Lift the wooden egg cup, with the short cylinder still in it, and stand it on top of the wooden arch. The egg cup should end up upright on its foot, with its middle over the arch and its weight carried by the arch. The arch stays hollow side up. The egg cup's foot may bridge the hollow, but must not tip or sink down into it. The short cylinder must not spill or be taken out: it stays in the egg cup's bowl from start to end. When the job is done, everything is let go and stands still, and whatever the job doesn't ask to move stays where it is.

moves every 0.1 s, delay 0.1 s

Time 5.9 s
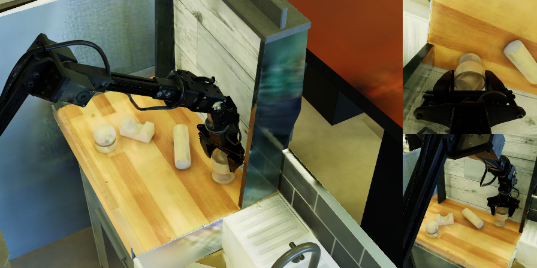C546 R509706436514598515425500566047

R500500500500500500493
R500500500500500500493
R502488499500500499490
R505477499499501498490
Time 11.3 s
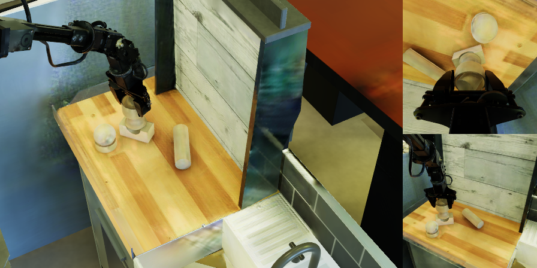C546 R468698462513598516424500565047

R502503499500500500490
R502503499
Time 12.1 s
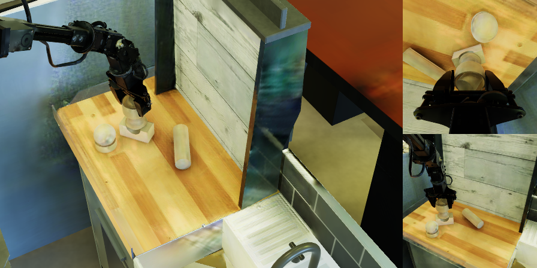C546 R468698463514598516424500565047

R501502499500501500490
R500500500
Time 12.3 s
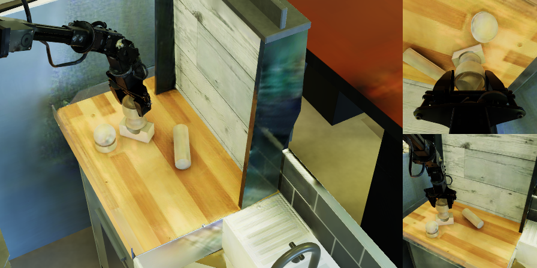C546 R468698463514598516424500565047

R500500500500500500504
hold
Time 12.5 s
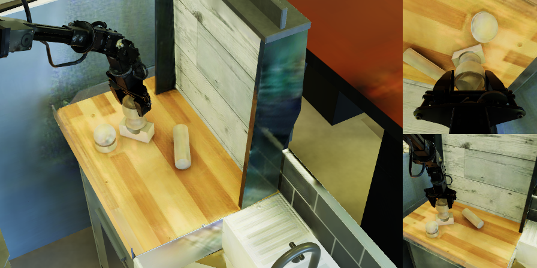C546 R468698463514598516424500565047

R500500500500500500490
R500500500500500500514
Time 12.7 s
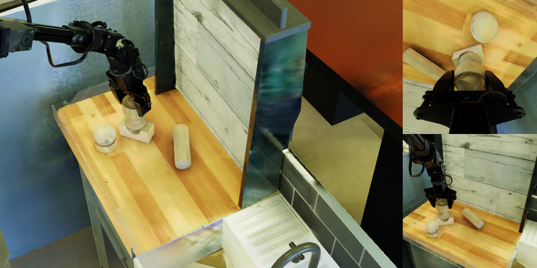C546 R468698463514598516424500565047

R500500500500500500510
R500501500500500500507
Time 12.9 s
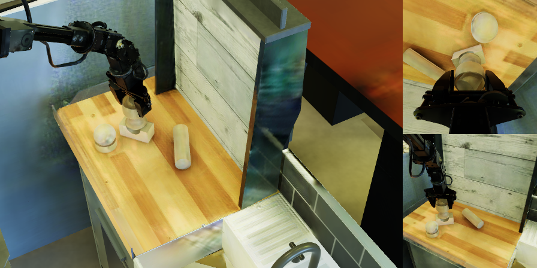C546 R468699462513598516424500565052

R500496502
R500496502
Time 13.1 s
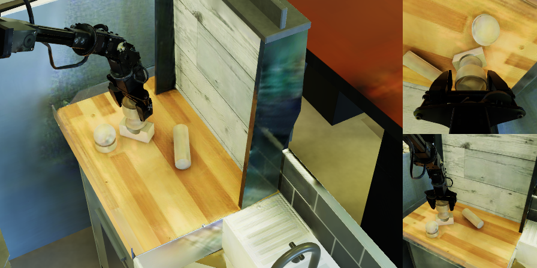C546 R468700462513598515424500565055

R500496502
R501491503
R503486504502500499500
R502486502
R500484501
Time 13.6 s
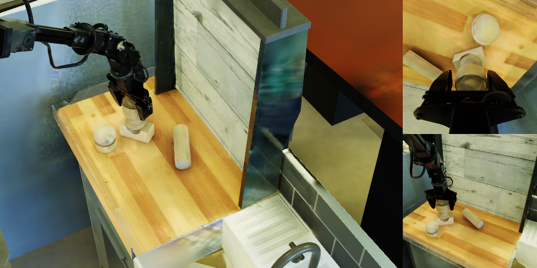C546 R468699462513598515424500565055

R500480500
R500477501
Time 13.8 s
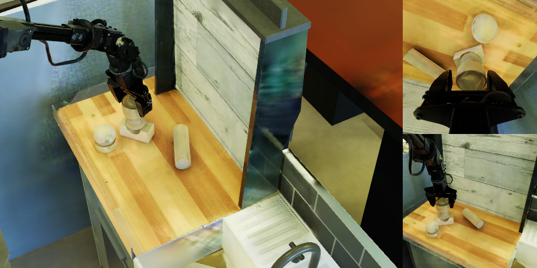C546 R468696462513598515424500565055

R500471501
R500468500
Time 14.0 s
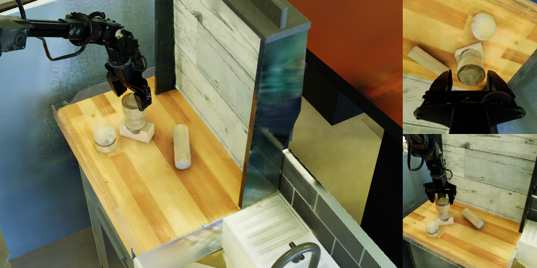C546 R468692462513598515424500565055

R495466494501500500500
R492466488501500501500
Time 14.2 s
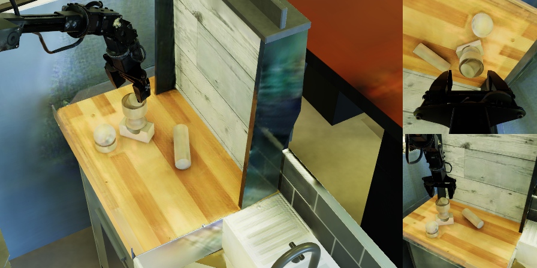C546 R468686461513598515424500566055

R488469483
R486474480
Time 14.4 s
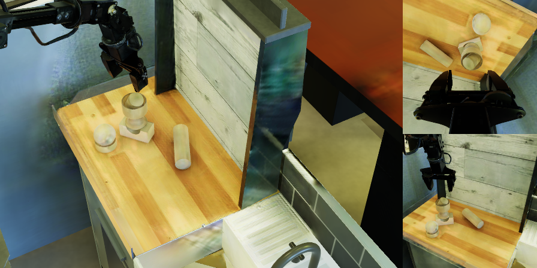C546 R467679459514598516424500565055

R490485487
R496493495
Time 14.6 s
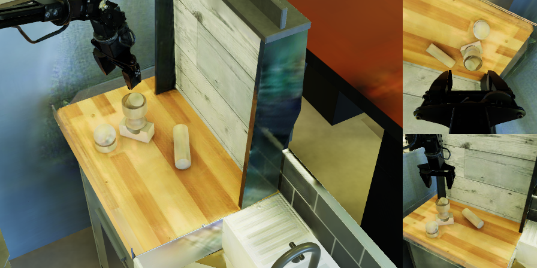C546 R465675456514598516424500565055

R498499498
R498500498
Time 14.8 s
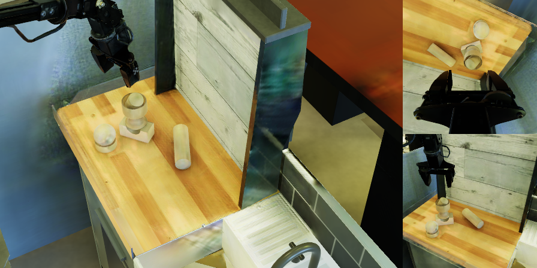C546 R464674456515598517424500565055

R498500498
R498500498
R498499498
R499499499
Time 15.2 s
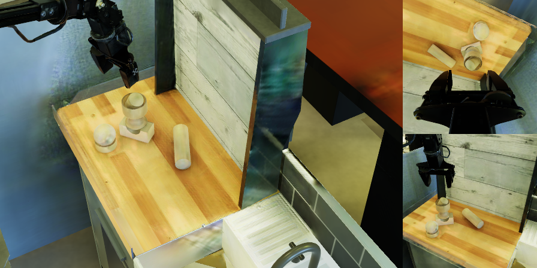C546 R464674455514598516424500565055

hold
hold
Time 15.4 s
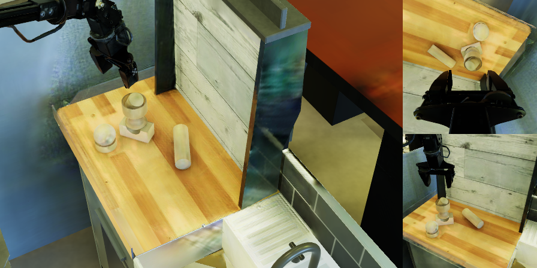C546 R464674455514598516424500565055

hold
hold
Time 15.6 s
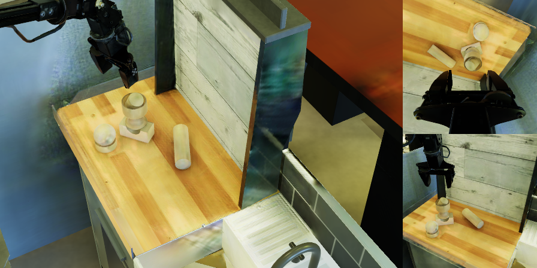C546 R464674455514598516424500565055

hold
hold
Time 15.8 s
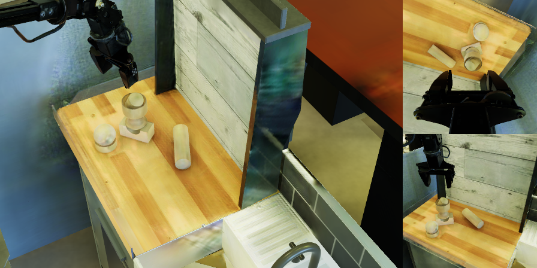C546 R464674455514598516424500565055

hold
hold
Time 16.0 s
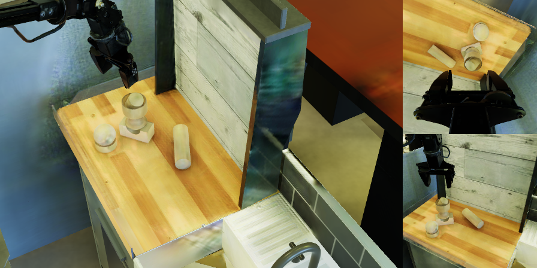C546 R464674455514598516424500565055

hold
hold
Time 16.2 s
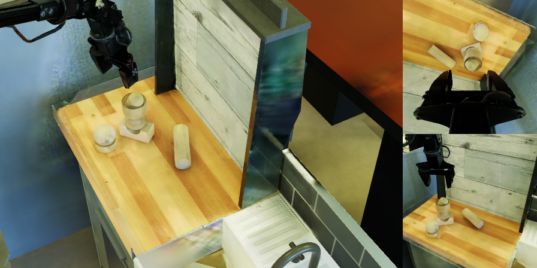C546 R464674455514598516424500565055

hold
hold
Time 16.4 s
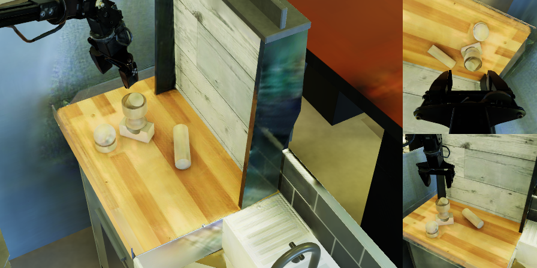C546 R464674455514598516424500565055

done
